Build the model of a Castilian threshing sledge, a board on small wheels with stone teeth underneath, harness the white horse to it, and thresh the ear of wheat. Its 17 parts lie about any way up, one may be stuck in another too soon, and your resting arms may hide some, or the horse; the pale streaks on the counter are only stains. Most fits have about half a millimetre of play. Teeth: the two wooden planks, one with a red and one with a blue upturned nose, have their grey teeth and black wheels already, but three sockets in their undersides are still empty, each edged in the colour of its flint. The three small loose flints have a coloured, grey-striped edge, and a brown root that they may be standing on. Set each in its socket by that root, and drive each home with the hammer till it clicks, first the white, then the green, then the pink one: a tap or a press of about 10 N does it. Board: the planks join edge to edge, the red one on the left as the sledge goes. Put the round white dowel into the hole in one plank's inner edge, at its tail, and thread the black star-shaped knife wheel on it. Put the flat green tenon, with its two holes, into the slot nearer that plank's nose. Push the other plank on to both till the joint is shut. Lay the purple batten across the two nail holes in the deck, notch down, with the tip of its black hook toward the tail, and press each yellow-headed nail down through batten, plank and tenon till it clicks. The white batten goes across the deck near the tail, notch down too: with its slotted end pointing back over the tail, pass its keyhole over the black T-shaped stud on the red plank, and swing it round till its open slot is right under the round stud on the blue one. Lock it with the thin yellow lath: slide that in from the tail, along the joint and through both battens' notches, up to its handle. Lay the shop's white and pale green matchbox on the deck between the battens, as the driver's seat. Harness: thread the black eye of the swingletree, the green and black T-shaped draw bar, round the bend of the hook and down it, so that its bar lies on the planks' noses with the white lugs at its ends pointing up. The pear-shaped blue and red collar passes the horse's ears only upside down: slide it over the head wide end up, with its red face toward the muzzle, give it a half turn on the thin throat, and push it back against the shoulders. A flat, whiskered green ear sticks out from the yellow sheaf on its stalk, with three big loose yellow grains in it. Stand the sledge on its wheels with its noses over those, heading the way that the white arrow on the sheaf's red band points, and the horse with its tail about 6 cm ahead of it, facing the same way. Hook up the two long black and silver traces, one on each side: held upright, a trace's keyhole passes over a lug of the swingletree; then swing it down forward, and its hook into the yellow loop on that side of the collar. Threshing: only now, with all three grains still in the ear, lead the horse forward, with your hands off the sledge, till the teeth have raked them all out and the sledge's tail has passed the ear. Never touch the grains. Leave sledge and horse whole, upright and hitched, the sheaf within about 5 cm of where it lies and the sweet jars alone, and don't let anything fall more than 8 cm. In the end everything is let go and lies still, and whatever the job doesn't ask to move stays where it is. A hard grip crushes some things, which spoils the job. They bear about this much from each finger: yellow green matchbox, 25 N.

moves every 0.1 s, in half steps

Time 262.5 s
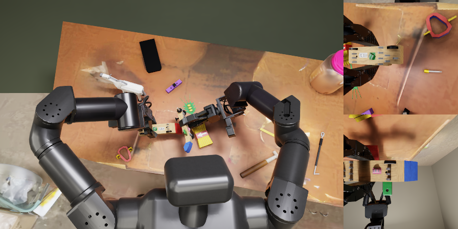C571 R513797339409531471468405501046e597722313 L484806339526597502491501600046e415689310

L504476513
L501494504
L501496504
L501496504
L501496504
L501496504
L501498504
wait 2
L499500496500514500490
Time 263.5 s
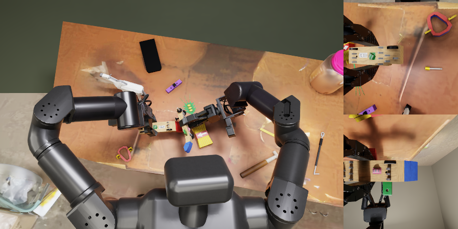C571 R513797339409531471468405501046e597722313 L484804340526597503491500600046e414688309

L495504491500528500490
L490506486500532500490
L490506484500532500490
L490504486500532502490
L490504486500532502490
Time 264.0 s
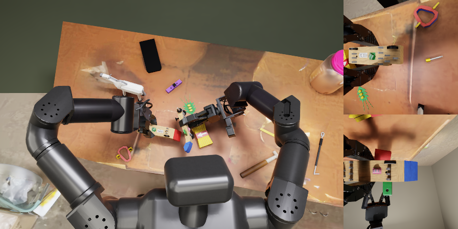C571 R513797339409531471468405501046e597722313 L483805337526596495522500598046e414686309

L492504489500532500490
L492506489500532500490
L489506490500532502490
L490506488500532502490
L491506491500532500490
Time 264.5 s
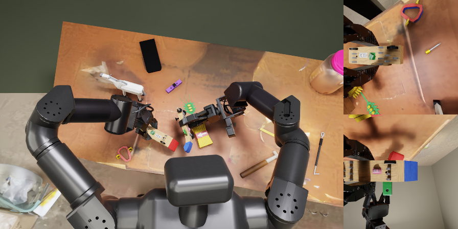C571 R513797339409531471468405501046e597722313 L482806334523596487550500587046e415684309

L489506490500532500490
L489506490500530502490
L489506490500530502490
L491506491500532502490
L489506490500532502490
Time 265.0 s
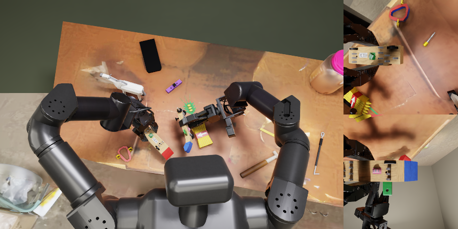C571 R513797339409531471468405501046e597722313 L480807331518596481573500568046e416683310

L489506490500532500490
L489506490500532500490
L489506490500532502490
L490506488500532502490e532482517
L493506491500518502490e526484512
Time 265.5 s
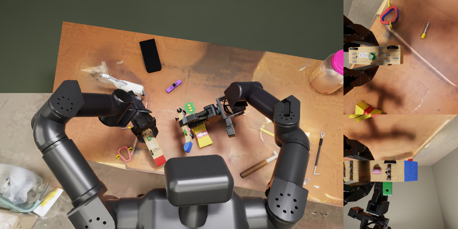C571 R513797339409531471468405501046e597722313 L478808328513596476589499546046e420682312

L494502501502506502490
L497500504
hold
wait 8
R500508500504498486490
R500516500508496473490
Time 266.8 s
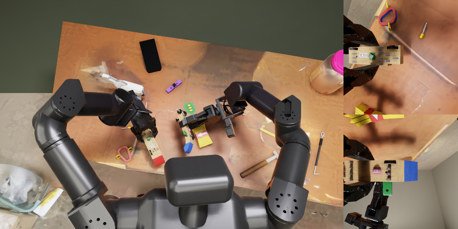C571 R514800339412539471460408499046e598721313 L477808328512597477590500544046e421681313

R495508503511496471490
R495508503513496470490
R495510503513494470490
R495508503513494472490
R495510503513496472490
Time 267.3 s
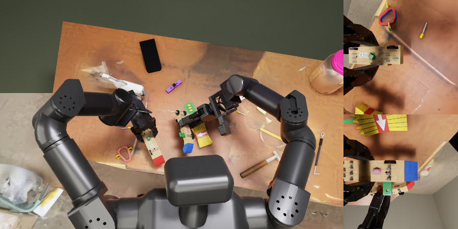C571 R514804340429565474435425488046e600715315 L477808328512597477590500544046e421681313

R494510499511494469490
R498512502513494470490
R492512501513494470490
R492512499513494470490
R492512499513494472490
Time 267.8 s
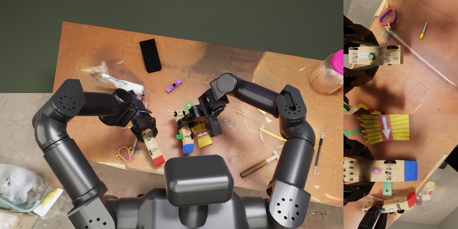C571 R514809341452585481417448479046e597711317 L477808328512597477590500544046e421681313

R494504497508496485490
R494504497506496485490
R500510502509496479490
R492508499509496481490
R492506497507496483490
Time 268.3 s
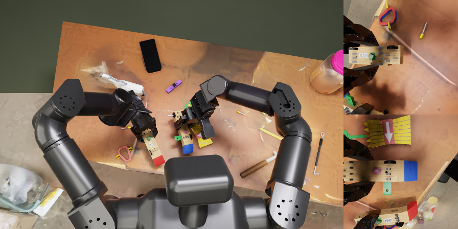C571 R514812341467594486410465473046e593709319 L477808328512597477590500544046e421681313

R494506499507496483490
R494506499508496485490
R496506499508496487490
R496504497506496487490
R494504499506498487490
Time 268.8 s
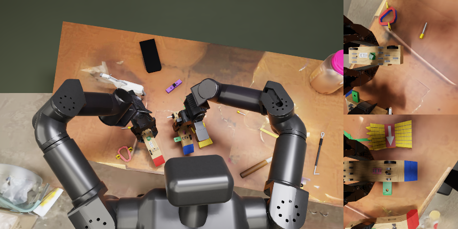C571 R514814341481598492407479470046e588708320 L477808328512597477590500544046e421681313

R494504499506498489490
R496506497506496489490
R496504497506496489490
R494504497506498489490
R496504499506498487490
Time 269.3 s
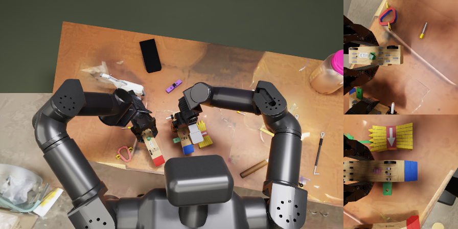C571 R514815341492600497406491468046e583708321 L477808328512597477590500544046e421681313

R496506499506496487490
R496506499506496487490e480516499
R498504502506498489490e484520498
R492504497
R494500497
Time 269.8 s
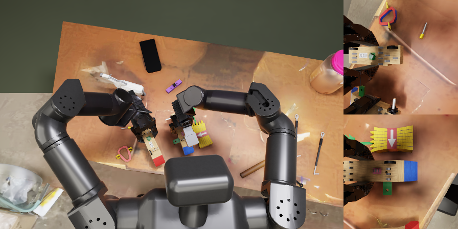C571 R514817341500600500406500466046e579710321 L477808328512597477590500544046e421681313

hold
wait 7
R498506500
R498512500
R500516500
R502514500
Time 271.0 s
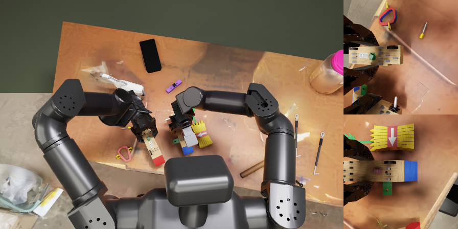C571 R513818341500600501406501466046e579712321 L477808328512597477590500544046e421681313

R502512498
R502512498e503522494
R502512498e503524492
R501512496
R502510498
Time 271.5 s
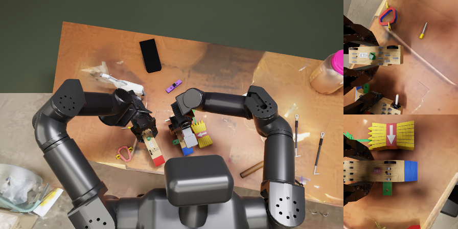C571 R513821341500600501406501465046e579715320 L477808328512597477590500544046e421681313

R502508500
R502508498
R502510498
R502508498
R502506498e503518494
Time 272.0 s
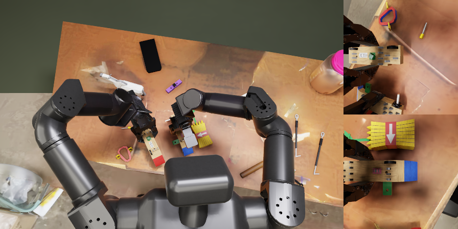C571 R513822341500600501406501466046e578716320 L477808328512597477590500544046e421681313

R500508498e503520492
R501510496
R504510499
R502508500
R502506498
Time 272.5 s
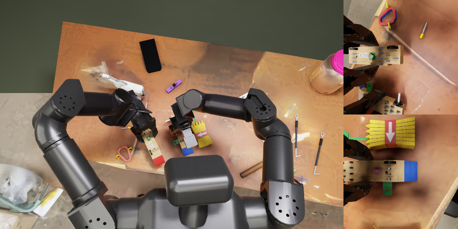C571 R513824341500600501406501466046e578718319 L477808328512597477590500544046e421681313

hold
hold
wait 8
R502500500500500500514
R502500500500500500508
R500500500500500500506
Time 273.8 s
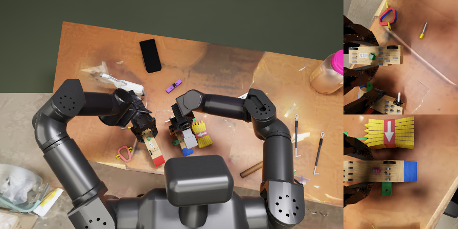C571 R513824341500600501406501466052e579719319 L477808328512597477590500544046e421681313

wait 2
R499498504
R499498504
R502492498508500503500
R503488494516500504500
R504486488515500506500
R502486484513500508500
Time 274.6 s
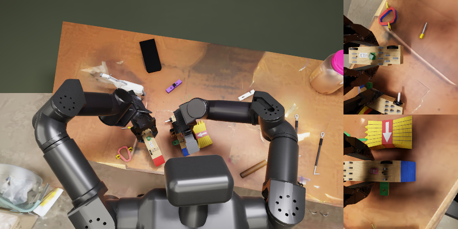C571 R514823339497599510406501465052e586719318 L477808328512597477590500544046e421681313

R504486486515500506500
R504488488515500506500
R502488486513500508500
R506488487513502506500
R505492491508502503460
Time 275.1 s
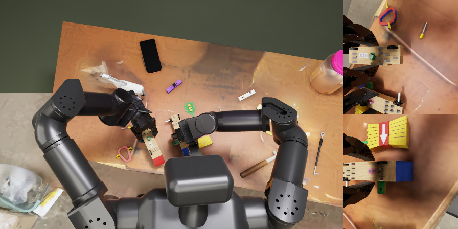C571 R515820337492597523406500465049e595720315 L477808328512597477590500544046e421681313

R501498494502500502460
R502498502502500500460
R502498502500502500460
R501498504500502500460
R501498504
R501498504
R501498504
R501498504
R501498504
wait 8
L508508503
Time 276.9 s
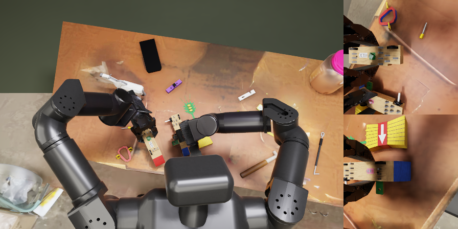C571 R515820336491597524406500465046e596720314 L477808328512597477590500544046e421681313

R500498500 L517514507
L526520504
L518514501e538498518
R498498498 L516514500e540494518
L511514506
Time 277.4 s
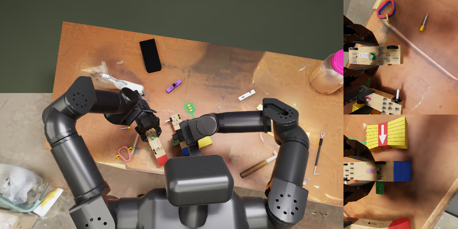C571 R515820337492597524406500466046e596720314 L482812330512597477590499545046e428682316

R500498500 L515514506500502502490
R500498500 L516516500
L514510498
R498498498 L512510498e527498510
L512510502e529498511
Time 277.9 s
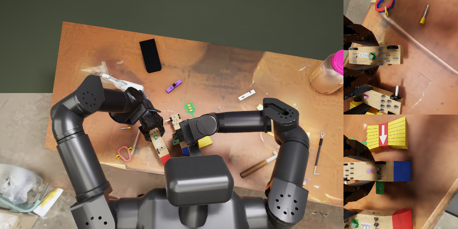C571 R515819337491597524406500466046e596720314 L485815331512596477590500544046e433684318

L508510503
R500498498 L510508504
L510510500
L510508500
L510508500
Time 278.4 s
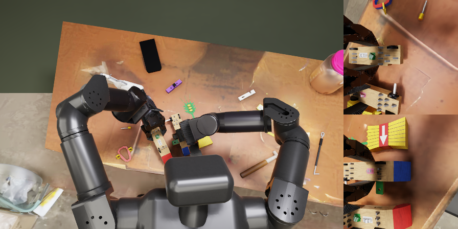C571 R515819337491597524406500466046e596720314 L487816332511597477590500544046e436684319

R498500498 L509506497
L509506497
L508506499
L510506500
L508504499
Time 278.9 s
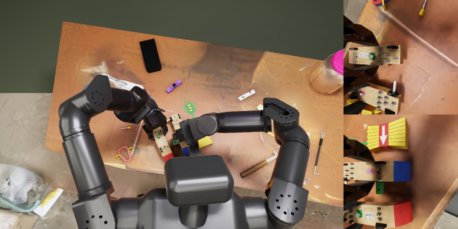C571 R515819337491597524406500466046e596720314 L489817333511597477590500544046e437686320

L508504499
L508504499
L510504500
L508504499
L508506499
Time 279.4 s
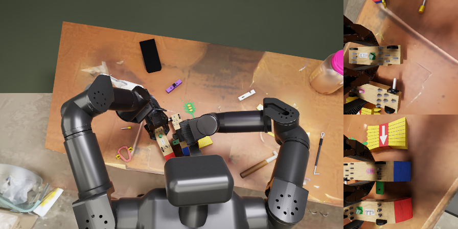C571 R515819337491597524406500466046e596720314 L490818334511597477590500544046e439687320

L508506499
L507504497
L505502497
L503502496
L503502496
L503502496
L503502496
hold
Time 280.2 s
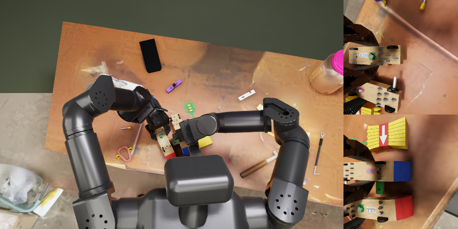C571 R515819337491597524406500466046e596720314 L491818333511597477590500544046e439687321

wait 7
L504500503
L507500505
L509502505
L510502504
L510502504
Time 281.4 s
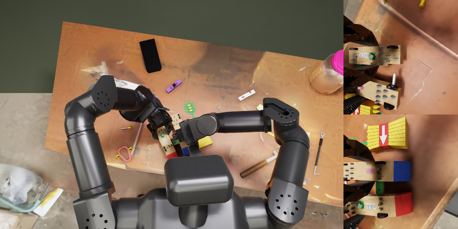C571 R515819337491597524406500466046e596720314 L493819335511597477590500544046e440688321

L508500503
L506500501e492512499
L506500501e490512498
L506500501
L506498503
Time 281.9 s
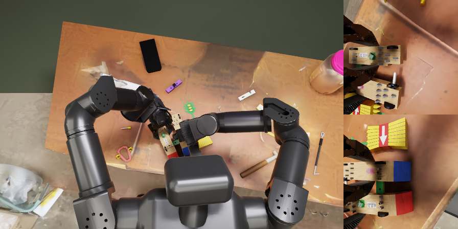C571 R515819337492597524406500466046e596720314 L494819334511597476590501544046e440690321

L505496505
L505496505
L505496505
L505496505
L506496503
L506496503
L506496503
L506498503
L505498505
L505496507
L505498509
L505498509e492508499
L505498509
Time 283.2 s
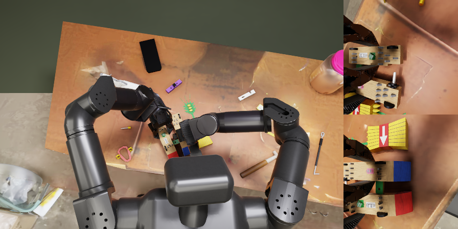C571 R515819337492597524406501466046e596720314 L494819335510596476590501543046e440691321

L504498511
L502498512
L502498512
L502498512
R499498496 L502498514
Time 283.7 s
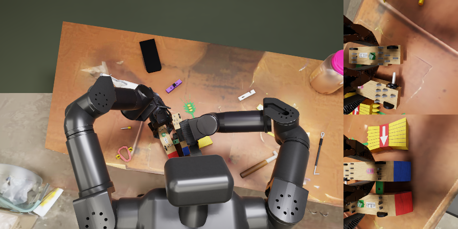C571 R515819337492597524406501466046e596720314 L494819335511596475590501543046e439691321

R499498496 L504498515
R499500496 L504498513502502498490
R497500495 L507498509
R497500493 L507498509502504500490
R497500493 L509498509
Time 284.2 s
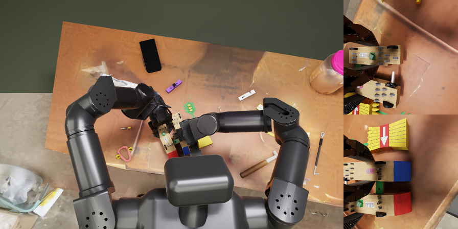C571 R515819337492597524406501466046e596720314 L494819336510596475591502541046e440692321

R497500495 L511498508502506498490
R497500493 L511498508502506498490
R497500493 L511498508502506498490
R497500495 L511498506
R497500495 L511498506500504498490
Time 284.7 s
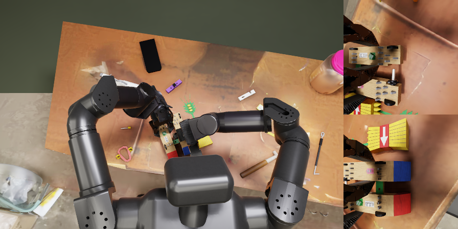C571 R516819337492597524406501466046e596720314 L495819337508596475593502537046e442692322

R497500495 L513498506500506498490
R497498495 L513498506502506498490
R497498495 L514496504
R497498495 L514496504
R497498495 L512496502
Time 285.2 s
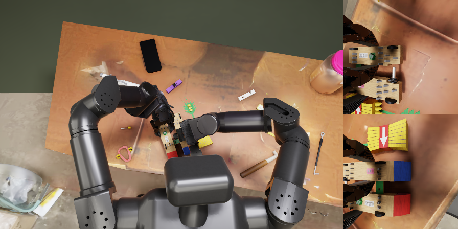C571 R516819337492597524406501466046e596720314 L495819337507596475594502534046e443693322

R495498495 L514496502
R495498495 L514496502
R495498495 L514498502498500498490
R495498495 L516496502
R495498495 L518496503503500496490
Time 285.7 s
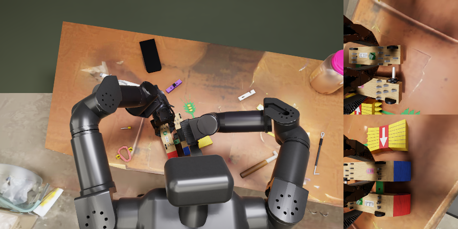C571 R516819337493597524406501466046e596720314 L496819337507596474594503534046e443693322

R493498495 L518494503
R493498495 L518492503
R490496496 L517494505
R490496496 L519494505
R491496495 L521494505
R491496495 L521496505499500496490
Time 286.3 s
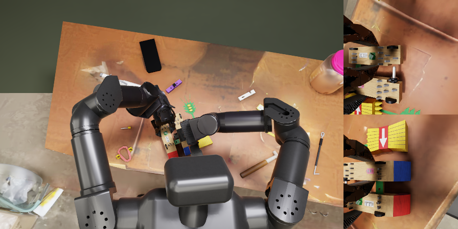C571 R517819337493597524406502466046e596720314 L496819337506597475594503534046e444693322

R491496495 L521496505
R489496494 L523494506503498496490
R489496494 L523492506
R489496494 L500500500500500500490
R487496494
